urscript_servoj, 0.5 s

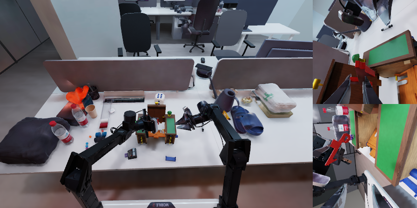R joints 5 118 108 -74 -64 7, 401 -113 204, -5 90 -44, -2 -44 -90, 34. L joints -23 99 69 12 35 68, 430 13 216, 47 -84 -27, -62 -9 -78, 19. Camera -57 29 865, 69 -2 -72, -2 -100 1
servoj([0.0839, 2.0594, 1.8820, -1.2896, -1.1120, 0.1256]) # right
rq_move(157) # right
servoj([-0.3998, 1.7350, 1.2103, 0.2018, 0.6149, 1.1845]) # left
rq_move(200) # left

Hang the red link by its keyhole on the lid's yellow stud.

servoj([0.0596, 2.1183, 1.9451, -1.3666, -1.1003, 0.0094]) # right
rq_move(153) # right
servoj([-0.3717, 1.9502, 1.5353, -0.0578, 0.7398, 1.2486]) # left
rq_move(243) # left
